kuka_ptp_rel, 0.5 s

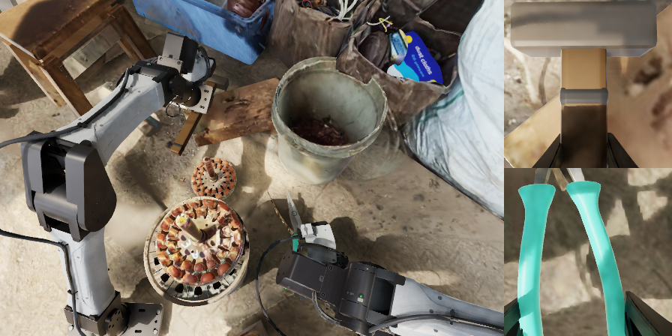R joints 70 71 42 -48 15 56, 119 -111 79, 31 10 -95, 21 -98 -3, 64. L joints -16 126 107 -40 1 2, 528 160 110, 48 -15 -86, -31 -95 -1, 26. Camera 52 0 723, 42 3 -91, 4 -100 -2

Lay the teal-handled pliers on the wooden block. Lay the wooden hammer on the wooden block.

R: PTP_REL {A1 -6.05, A2 1.81, A3 4.20, A4 1.68, A5 -2.42, A6 -11.84}
R: GRIP(23.9)
L: PTP_REL {A1 -0.02, A2 -0.01, A3 -0.11, A4 -1.70, A5 -0.98, A6 -0.16}
L: GRIP(59.7)
